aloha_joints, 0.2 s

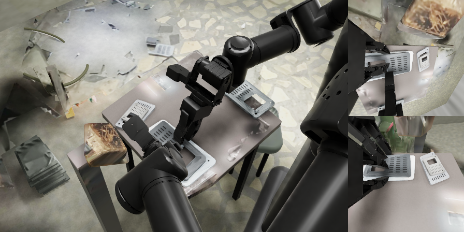R joints -31 -16 62 -96 -122 13 -68, 357 104 29, 13 40 -91, -26 -87 -42, 30. L joints -30 67 -55 -112 91 42 12, 372 183 34, 28 -49 -83, -41 -84 36, 31. Camera 108 599 873, 30 -52 -80, -87 -49 0
[-0.525, 1.170, -0.966, -1.955, 1.594, 0.730, 0.214, 0.33, -0.549, -0.283, 1.079, -1.667, -2.134, 0.231, -1.189, 0.32]

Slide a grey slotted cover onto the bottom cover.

[-0.524, 1.165, -0.967, -1.950, 1.598, 0.731, 0.191, 0.31, -0.545, -0.290, 1.080, -1.676, -2.136, 0.232, -1.183, 0.31]
